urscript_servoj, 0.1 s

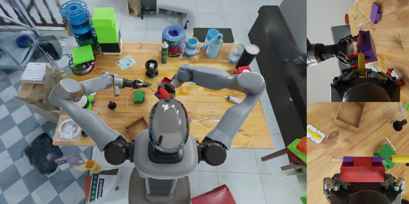R joints -124 -57 85 99 32 6 -46, 458 -4 149, 2 42 -91, 61 71 35, 94. L joints 117 45 -51 -91 31 -32 -50, 497 83 217, 13 -94 -31, 15 33 -93, 17. Camera -190 39 1229, 48 2 -88, 2 -100 -1
servoj([-2.1676, -0.9914, 1.4842, 1.7283, 0.5582, 0.1034, -0.8007]) # right
rq_move(23) # right
servoj([2.0507, 0.7911, -0.8840, -1.5890, 0.5364, -0.5622, -0.8640]) # left
rq_move(212) # left

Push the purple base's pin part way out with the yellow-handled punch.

servoj([-2.1678, -0.9901, 1.4812, 1.7311, 0.5567, 0.1011, -0.8017]) # right
rq_move(125) # right
servoj([2.0375, 0.8201, -0.8421, -1.5237, 0.5392, -0.5914, -0.9316]) # left
rq_move(255) # left
